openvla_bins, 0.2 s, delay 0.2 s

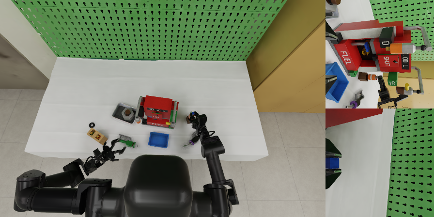R 219 37 1196, -21 -67 71, 98 -19 11, 16. L -256 222 1043, 74 -51 44, 66 69 -30, 55. Camera 1249, 2 -42 -91

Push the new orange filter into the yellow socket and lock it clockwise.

121 132 124 119 113 128 0 144 129 133 119 137 119 137
